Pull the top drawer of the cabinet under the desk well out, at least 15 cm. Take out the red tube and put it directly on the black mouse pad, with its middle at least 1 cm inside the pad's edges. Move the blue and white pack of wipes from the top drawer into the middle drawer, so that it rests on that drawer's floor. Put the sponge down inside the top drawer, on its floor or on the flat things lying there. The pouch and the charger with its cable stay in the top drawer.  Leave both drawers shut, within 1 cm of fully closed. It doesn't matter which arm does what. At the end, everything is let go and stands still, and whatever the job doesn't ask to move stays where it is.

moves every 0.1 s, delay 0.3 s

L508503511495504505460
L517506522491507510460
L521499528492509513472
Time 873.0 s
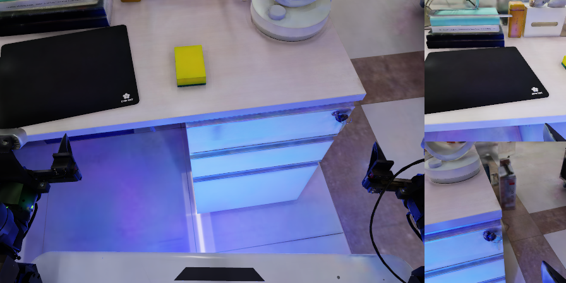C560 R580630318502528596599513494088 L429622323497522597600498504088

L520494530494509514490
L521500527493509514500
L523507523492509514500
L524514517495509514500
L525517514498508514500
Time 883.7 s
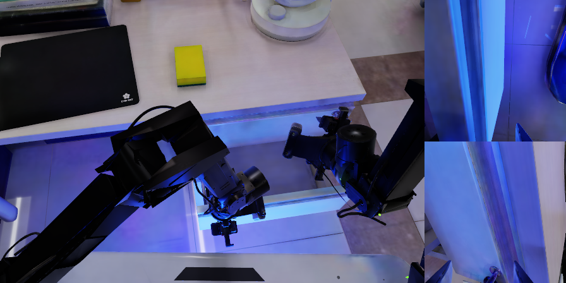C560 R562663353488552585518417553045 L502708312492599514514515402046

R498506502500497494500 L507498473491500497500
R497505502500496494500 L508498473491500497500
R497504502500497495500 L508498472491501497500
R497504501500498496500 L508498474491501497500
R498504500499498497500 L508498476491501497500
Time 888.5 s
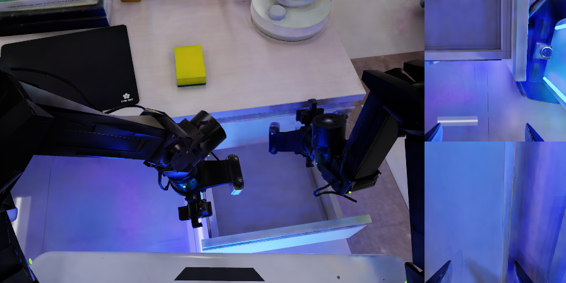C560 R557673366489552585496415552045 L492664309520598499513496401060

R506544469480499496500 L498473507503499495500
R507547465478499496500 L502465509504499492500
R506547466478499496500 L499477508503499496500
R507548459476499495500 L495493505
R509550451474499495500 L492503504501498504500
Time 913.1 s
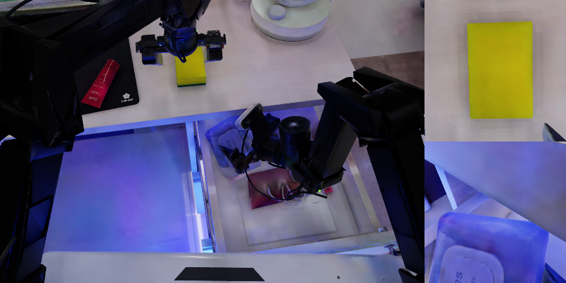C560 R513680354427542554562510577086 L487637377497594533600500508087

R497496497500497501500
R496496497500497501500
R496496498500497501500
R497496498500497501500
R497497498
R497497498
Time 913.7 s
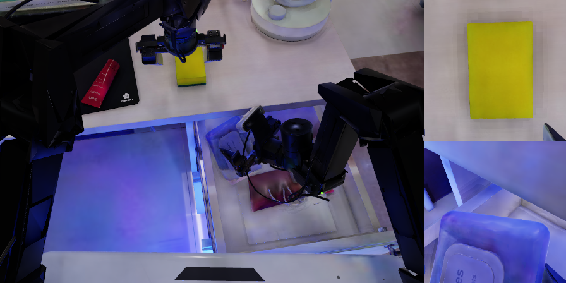C560 R513680353426542553562510578086 L487637377497594533600500508087

R498497499
R498498499
R498499499
hold
hold
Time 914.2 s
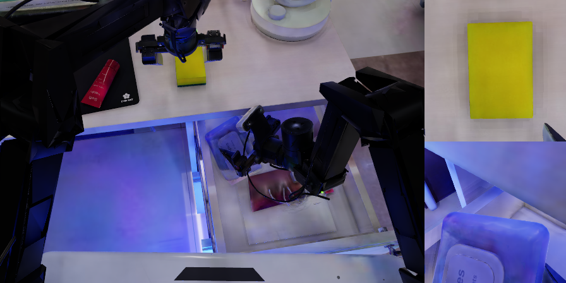C560 R513679352425542551560511579086 L487637377497594533600500508087

hold
R511499491501500500491
R522498481501500500491
R521499485500500500494
R510503484496502500460
R502508479492503499460
R496516473488502499460
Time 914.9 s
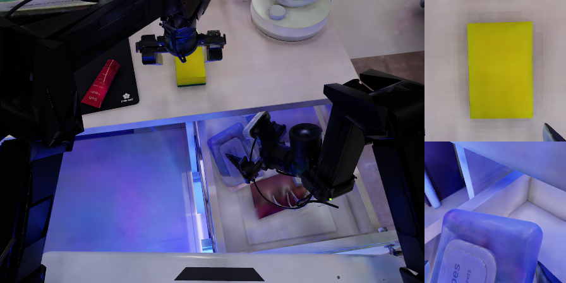C560 R516678347424541550558511580079 L487637377497594533600500508087

R490522468487500500460
R483529466486497500471
R478539463485494499474
R474537470485491498474
R471535473485487497475
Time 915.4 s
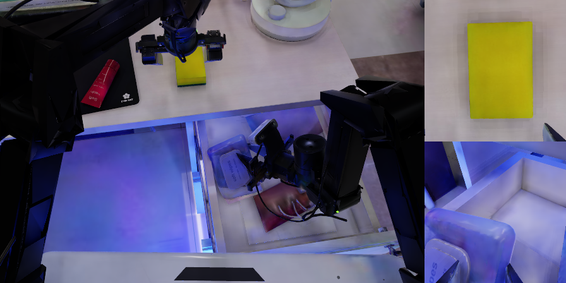C560 R519679344430542557567514573033 L487637378497594533600500508087

R468534472484484497490
R466534469483482497490
R467534460483480498490
R467534456482478498490
R466534455482477498490
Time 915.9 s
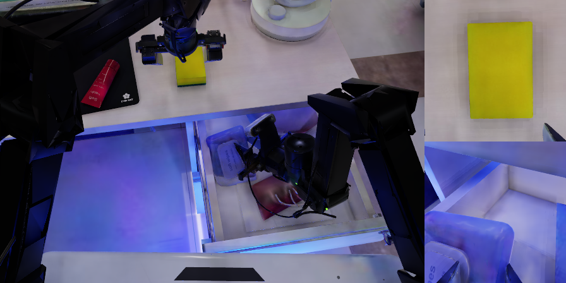C560 R518681352436540566575513565032 L487637378497594533600500508087

R466534455482477498490
R466534450482476498490
R466534449482476498490
R465534450482476498490
R464534451482476498490
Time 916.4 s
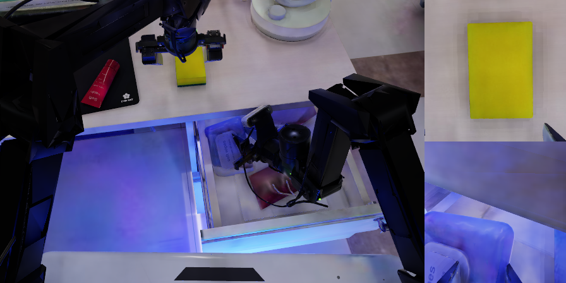C560 R517681357438539568576513563032 L487637378497594533600500508087

R464534451482475498490
R465534447482475498490
R465534446482475498490
R465535446482475498490
R465534446482475498490
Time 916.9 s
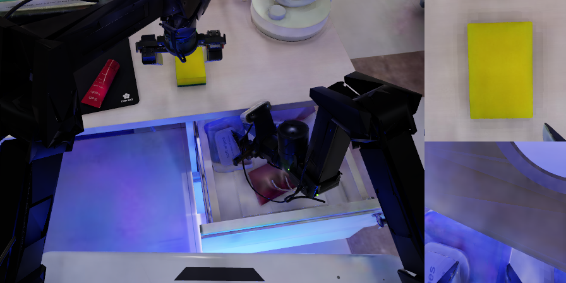C560 R516681360438539568577512563032 L487637378497594533600500508087

R465534446482475498490
R465535446482475498490
R465535446482475498490
R465534446482475498490
R465534446482475498490
R465535446482475498490
R465535446482475498490
R465534446482475498490
R465534446482475498490
R465534446482475498490
R465535446481475498490
R465535446481475498490
R465535446481475498490
R465535446481475498490
R465535446481475498490
R465535446481475498490
R465535446481475498490
R500500500500500500490
hold
R498503497
R498503496
R496513485495496498490
R494523473490493497490
R495526465489492496490
R495528458488492496490
R495527456488492496490
R495527456488492496490
R496526456489491496490
R496526455489491496490
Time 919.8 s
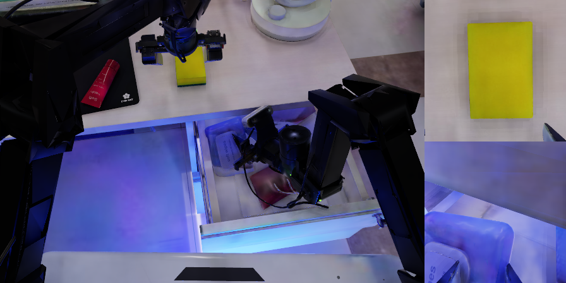C560 R517680355438539568577513562032 L487637378497594533600500508087

R496524459490492496490
R497522462491492496490
R497512477495495497490
R497502492500498499490
R496503495
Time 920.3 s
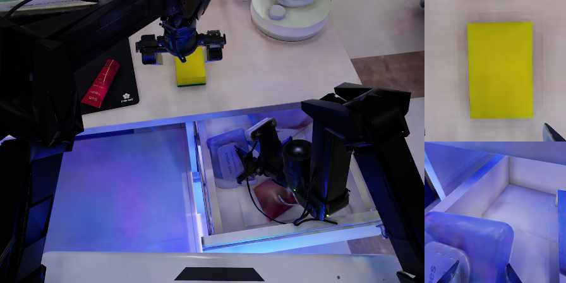C560 R518680347438539568577513562032 L487637378497594533600500508087

R497504494
R497505493498497499490
R497505494498497499490
R497505494498497499490
R497505494498497499490
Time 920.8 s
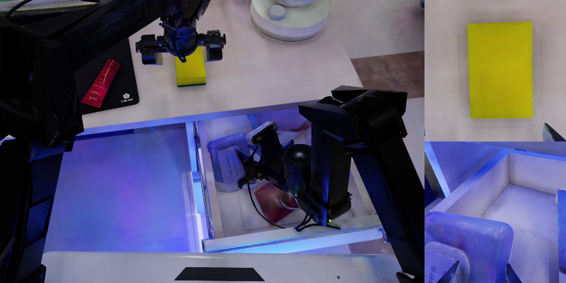C560 R518680346438539568577513562032 L487637378497594533600500508087

R497505494498497499490
R497505494499497499490
R500501501496503499490
R503496508494508499490
R503498516495513501490
R503500523498516503490
R503501525500517504477
R504502525500517504478
R504506521500514504478
R505510517500511503490
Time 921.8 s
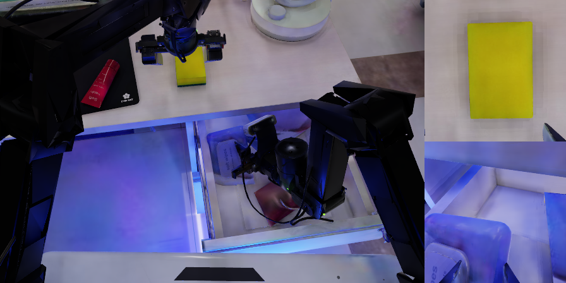C560 R517679352448541575585516550029 L487637378497594533600500508087

R505510509499507501540
R506510503498505499540
R507509500497504499540
R511505504499506500520
R514504506499507499506
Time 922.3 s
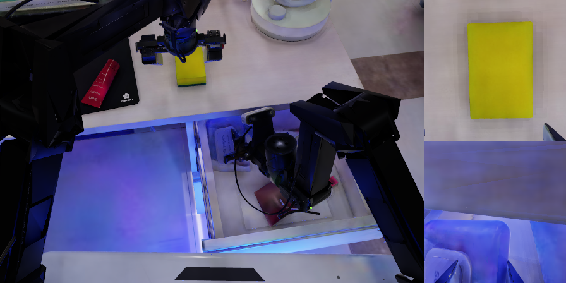C560 R516680358454537581589519542044 L487637378497594533600500508087

R514503507500507499500
R511501506500506499500
R507501504500504500500
R513498489496503497500
R518495476492502494500
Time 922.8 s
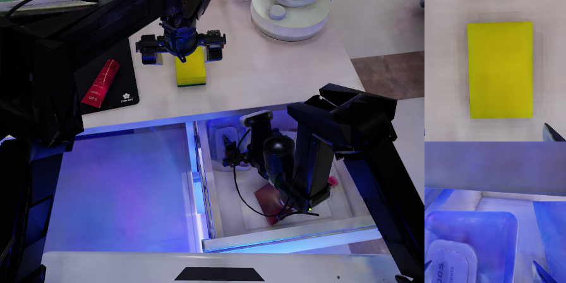C560 R516681357455539580589519541073 L487637378497594533600500508087

R514492480494502495500
R513492479493501495500
R518494473490502493500
R513496481492501494500
R511499481490502493500
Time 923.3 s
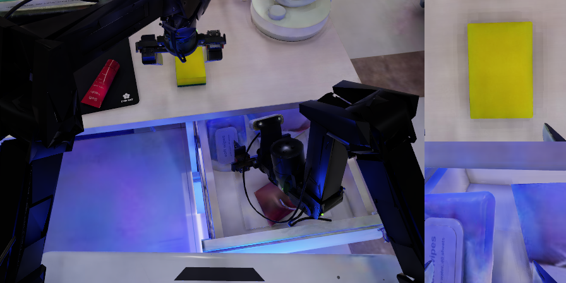C560 R524679349461549578592517536073 L487637378497594533600500508087

R514499476485502491500
R517499471482503490460
R519503469481503489460
R520506467479503489460
R520506467479504491465
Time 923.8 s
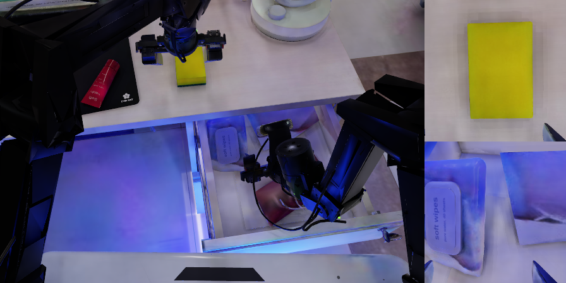C560 R530675338470567568595512530061 L487637378497594533600500508087

R519506466478504492478
R517506465478504493493
R517505464478504493500
R517504464478504493500
R517504465478504493500
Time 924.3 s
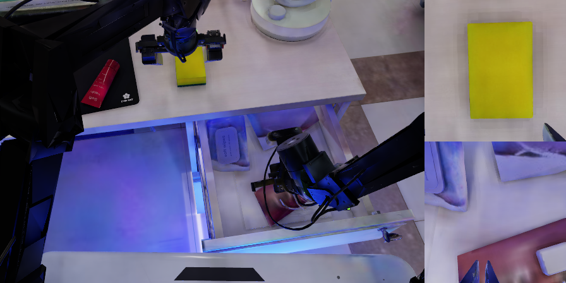C560 R538674324483588545597508521005 L487637378497594533600500508087

R517503465478504493500
R516510467479503494500
R513516470479503494500
R509521473482501496500
R506522475486500497500
